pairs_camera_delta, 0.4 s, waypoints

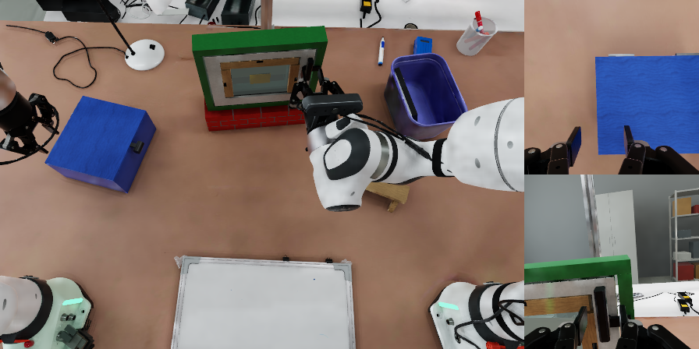R 121 -245 799, -11 -90 41, 99 -7 11, 40. L -505 -80 768, -1 38 93, 26 -89 37, 50. Camera 927, 1 -38 -93

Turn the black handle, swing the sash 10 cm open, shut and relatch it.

R: position x=+5 y=+53 z=-26 rotation rx=+0.1 ry=+2.1 rz=-0.7 grip=+1 | L: position x=+0 y=+0 z=+0 grip=-1
